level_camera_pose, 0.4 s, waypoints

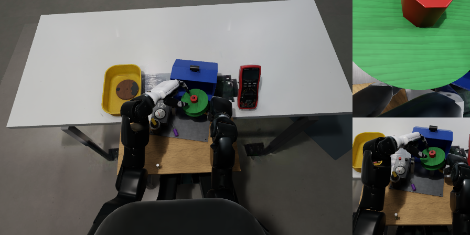R 94 798 379, -29 92 24, 22 -18 96, 0, tips -6 98 165, -6 127 174, -16 96 119, -34 97 119, -51 98 109. L 7 693 382, 69 72 -6, 17 -8 98, 38, tips -14 90 170, -15 150 177, 1 103 122, 22 107 121, 38 109 117. Camera 853, -4 91 40, 100 5 0
R524699345471592524522482596000t500500500i500500500m500500500r500500500l500500500 L502673345569572494517492598038t500500500i500500500m500500500r500500500l500500500

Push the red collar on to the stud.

R524700345470593523522483596000 L496674341548586515519473594044t500501500
